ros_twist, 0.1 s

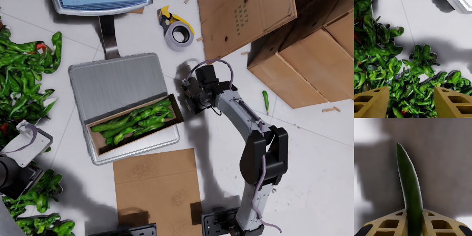R 442 -124 12, 0 0 -100, 44 -90 0, 10. L 279 398 269, 0 1 -100, -62 -78 0, 43. Camera 314 177 851, 9 -26 -96, -9 -96 25

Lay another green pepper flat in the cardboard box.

right_twist: {linear: {x: -0.048, y: -0.010, z: 0.164}, angular: {x: -0.04, y: 0.18, z: 0.12}}
right_gripper: {position: 0.008}
left_twist: {linear: {x: 0.000, y: 0.000, z: 0.000}, angular: {x: 0.00, y: 0.00, z: 0.00}}
left_gripper: {position: 0.044}
